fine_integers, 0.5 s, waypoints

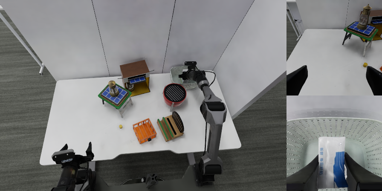R 607 -321 93, 64 2 -77, 4 -100 0, 33. L 116 303 255, 89 1 -46, 2 -100 1, 100. Camera -97 25 1035, 51 -4 -86, -6 -100 0
60689,-32085,9263,-29457,-517,-10563,3309,11555,30311,25480,26870,392,16256,9960

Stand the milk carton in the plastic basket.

60914,-32121,9324,-29438,-580,-10772,2664,11558,30305,25483,26867,392,16255,9960
